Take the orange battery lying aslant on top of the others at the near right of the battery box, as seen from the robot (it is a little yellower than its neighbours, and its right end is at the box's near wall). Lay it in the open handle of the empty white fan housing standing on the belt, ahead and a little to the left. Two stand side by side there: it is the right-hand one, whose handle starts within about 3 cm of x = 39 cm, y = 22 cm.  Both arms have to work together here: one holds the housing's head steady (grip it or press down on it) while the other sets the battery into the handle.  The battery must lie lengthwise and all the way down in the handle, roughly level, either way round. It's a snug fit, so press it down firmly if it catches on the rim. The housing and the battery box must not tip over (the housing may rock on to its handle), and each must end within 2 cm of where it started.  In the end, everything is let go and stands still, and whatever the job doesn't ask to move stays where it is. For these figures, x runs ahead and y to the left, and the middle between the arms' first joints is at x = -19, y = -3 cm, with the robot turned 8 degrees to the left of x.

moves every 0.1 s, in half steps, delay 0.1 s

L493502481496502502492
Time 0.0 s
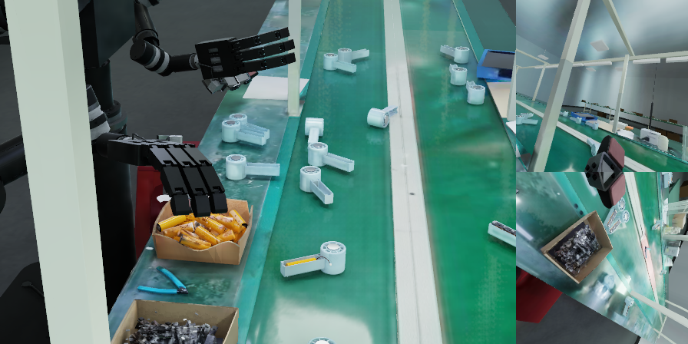C525 R466676570593535486485500401117e360669581 L501675810579561491439579507122e400642881

L487504459495504505492
L476508424489506507491
L466512393485508510489e458550437
L460512378483510512491e448552426
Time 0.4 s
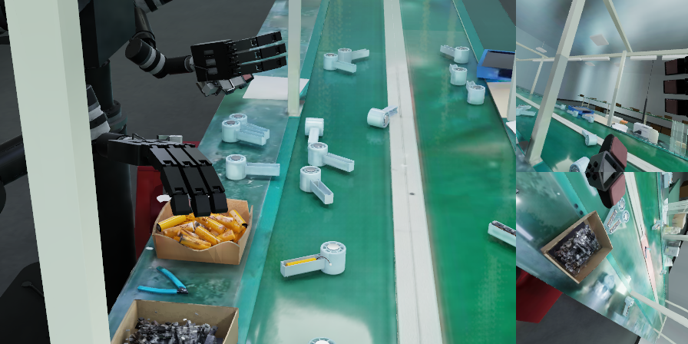C525 R466676570593535486485500401117e360669581 L497676797575564484436577505104e399646876

L457514374482512514489
L457514372482516514491
L459514372482518514490e473538429
L459514372482520516491e471534429
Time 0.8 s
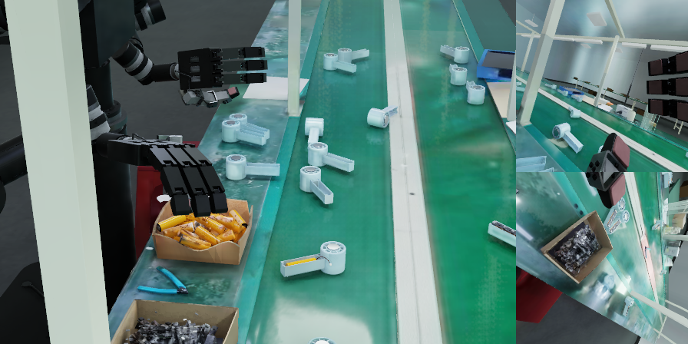C525 R466676570593535486485500401117e360669581 L488679770565568467429570503083e393656862

L457514372482520518489
L459514374484522520491
L459516372486524520489
L459516372487526522491
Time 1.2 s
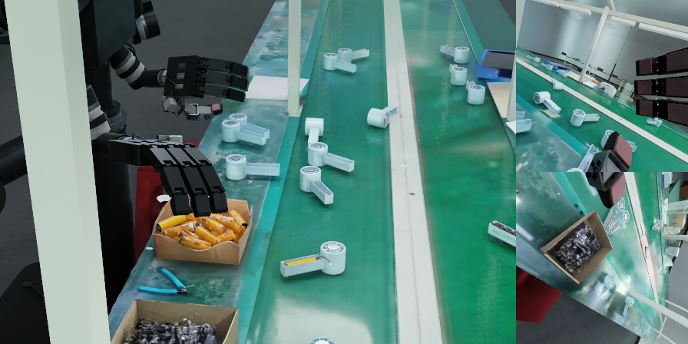C525 R466676570593535486485500401117e360669581 L479683742548571449420559507061e390663848

L461516374487528524489e506522439
L459516374489528524489e508520436
L461516374493528521486
L461518374493530523500
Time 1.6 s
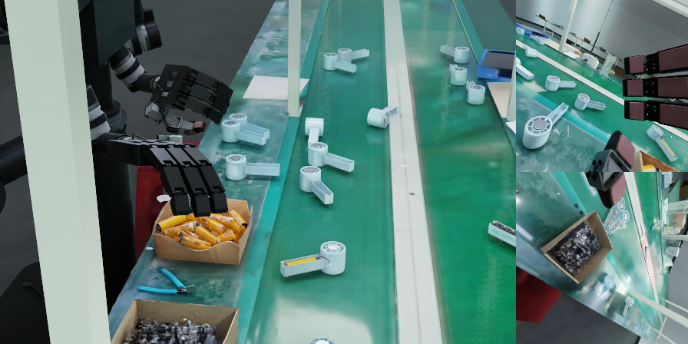C525 R466676570593535486485500401117e360669581 L469688713521573435413545521037e393668835

L461518374495532525500
L461518374497532523500
L461518374497530523500
L461518374499532522500
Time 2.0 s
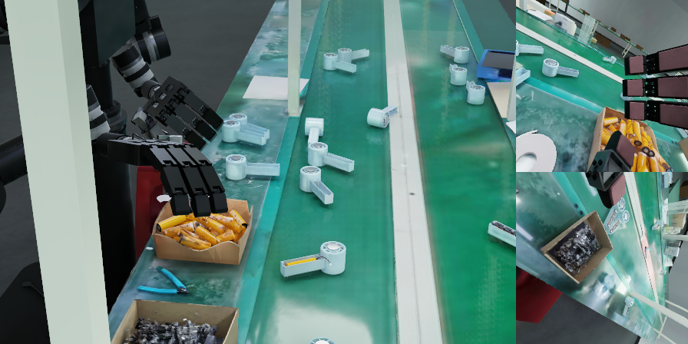C525 R466676570593535486485500401117e360669581 L460693686491572431414529541037e403671819

L463518374501534520500
L466518379500530518500
L467518385502528516500
L477512416501524510500
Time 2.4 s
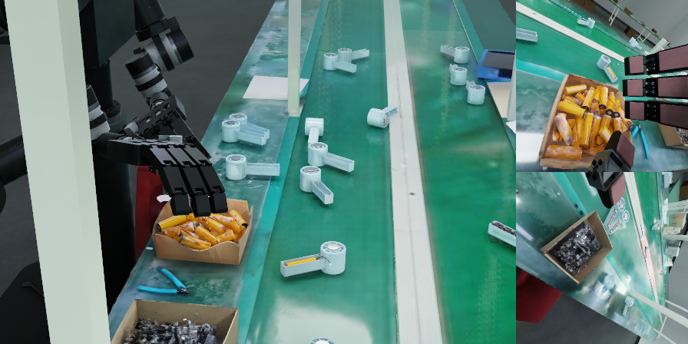C525 R466676570593535486485500401117e360669581 L451698659462568437422514561037e421671802

L491508449501516504500e546480454
L493502475499506504500
L497500494
Le518496502
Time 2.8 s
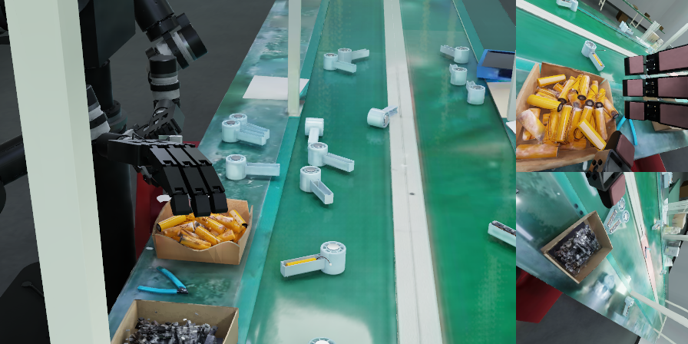C525 R466676570593535486485500401117e360669581 L449699649454567441428511568037e432668793

Le526494501
hold
hold
hold
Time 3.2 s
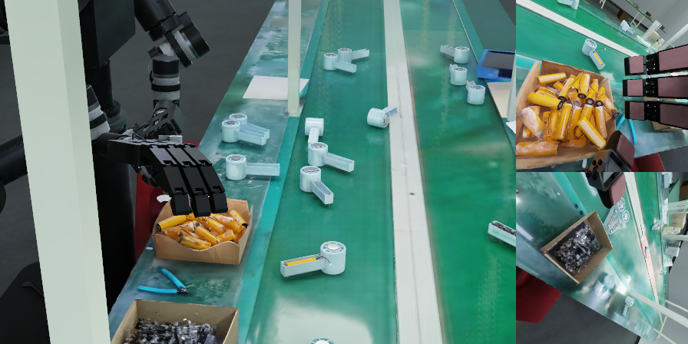C525 R466676570593535486485500401117e360669581 L449699649454566441428510568037e432668793

L502512500
L502524500
L500546502
L504566503e423502470
L503568506e441496465
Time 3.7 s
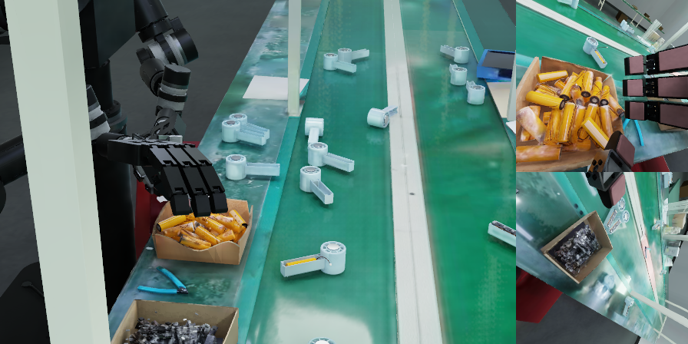C525 R466676570593535486485500401117e360669581 L450707649455567441428512569037e423668790

L501564504
L500548502
L500534500
L500524498
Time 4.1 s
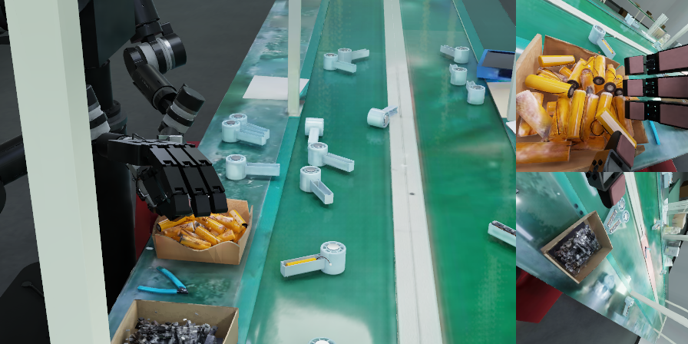C525 R466676570593535486485500401117e360669581 L451719650454567441428511568037e416667784

L502516498
L502510498
L500506498
Le491498493
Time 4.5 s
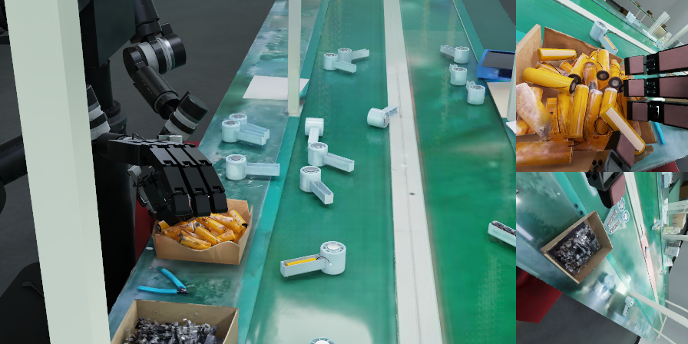C525 R466676570593535486485500401117e360669581 L451722649454566441428511568036e416666781

Le489498495
hold
hold
hold
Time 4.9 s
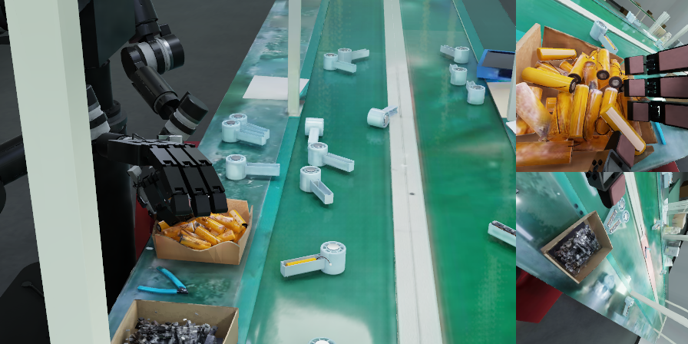C525 R466676570593535486485500401117e360669581 L451723649454566441428511568036e415666780

L500500500500498500480
L500500500500498500480
hold
hold
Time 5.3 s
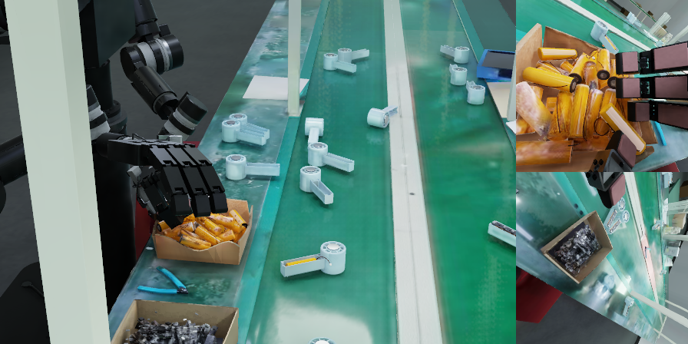C525 R466676570593535486485500401117e360669581 L451723649455567441427511568017e415666780

hold
hold
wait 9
L500500500500500500520
L500500500500500500520
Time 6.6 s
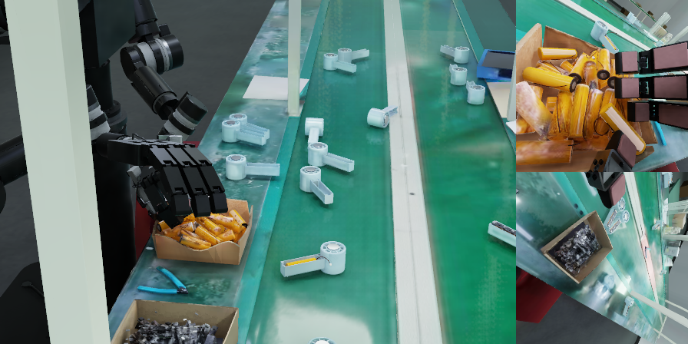C525 R466676570593535486485500401117e360669581 L451723649455566441427511568023e415666780

L500500500500500500505
hold
hold
hold
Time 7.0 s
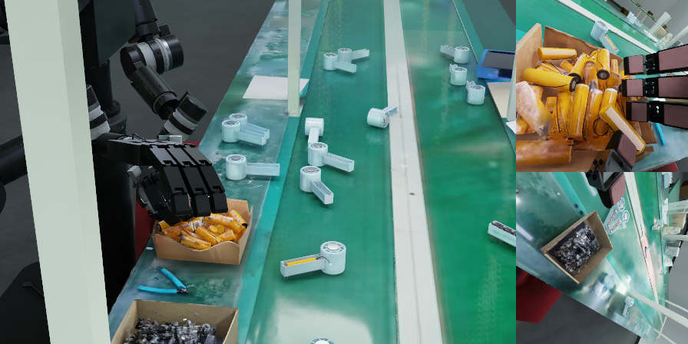C525 R466676570593535486485500401117e360669581 L451723649455566441427511568035e415666780

hold
L500500502498500500500
L500498502496500499500
L502498502496500497500
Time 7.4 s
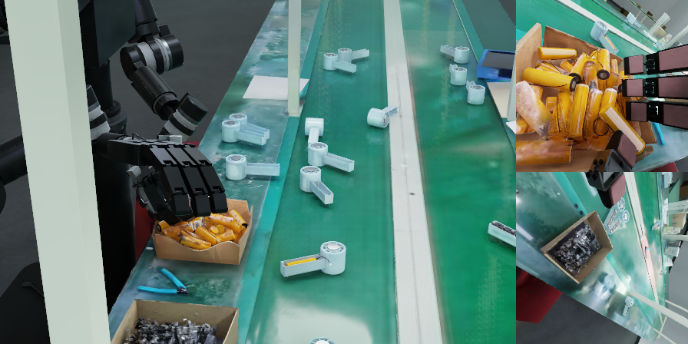C525 R466676570593535486485500401117e360669581 L451722649455566440427512568035e415666780

L502500502493500495500
L502500502493500495500
hold
hold
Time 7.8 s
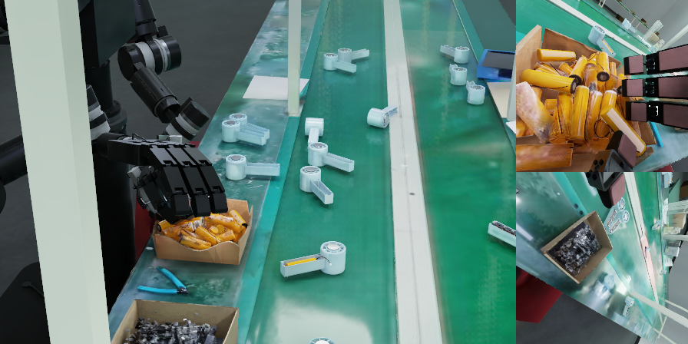C525 R466676570593535486485500401117e360669581 L451722650457565437428517567035e414665778

hold
hold
hold
hold
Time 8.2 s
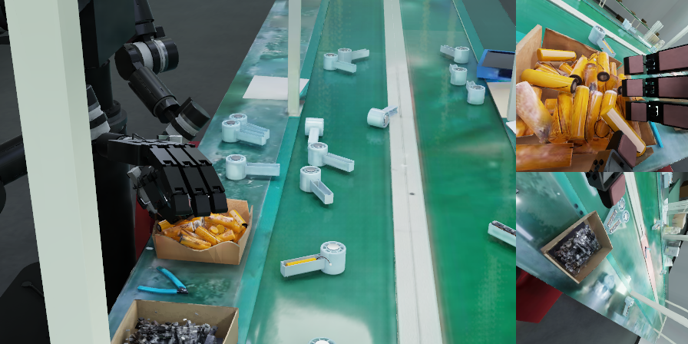C525 R466676570593535486485500401117e360669581 L451722650457565437428517567035e412664777

hold
hold
L500500500500500498482
L500500500500500498482
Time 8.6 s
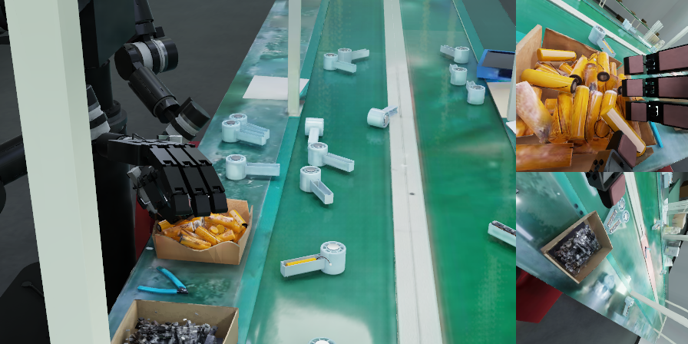C525 R466676570593535486485500401117e360669581 L451722650457565437428517567026e412664777

hold
hold
hold
hold
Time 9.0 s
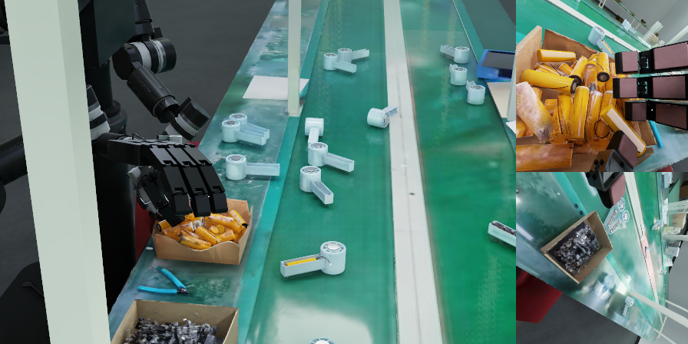C525 R466676570593535486485500401117e360669581 L451722650457565437428517567016e411664776

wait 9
L500496500
L500492500
L500496500
hold
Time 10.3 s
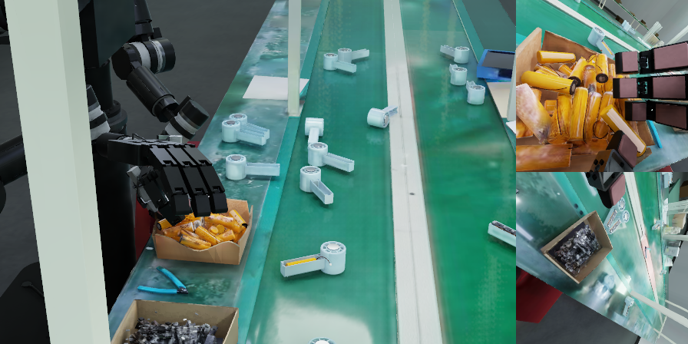C525 R466676570593535486485500401117e360669581 L451721650457565437428518567016e410664776

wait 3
L500488500
L500476500
L500458500
L500442500
